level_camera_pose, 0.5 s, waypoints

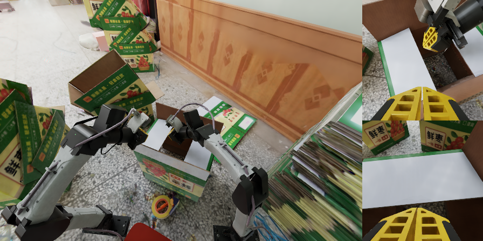R -45 610 446, -71 61 35, 46 3 89, 0. L -146 504 363, 52 69 51, 71 -1 -71, 0. Camera 1053, 1 75 66, 100 -2 0
R489653361429561535546503589000 L464626341552569551571499429000

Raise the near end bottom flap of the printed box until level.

R480654365433565537549501587000
